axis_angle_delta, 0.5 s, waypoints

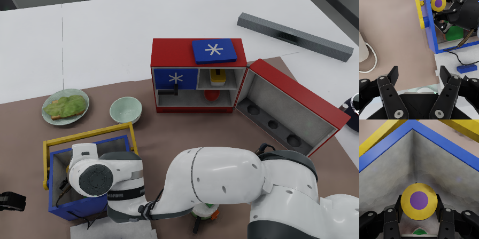R 504 289 66, 46 42 -78, 68 -73 1, 50. L 359 385 249, 6 -3 -100, -19 -98 1, 77. Camera 135 9 834, 54 -13 -83, -23 -97 0

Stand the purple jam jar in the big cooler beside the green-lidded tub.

right position: -0.3 -0.3 -0.1; rotation: 0.81 -0.44 -0.38 1.3; gripper: 1.0
left position: 0.0 0.0 0.0; gripper: 7.6
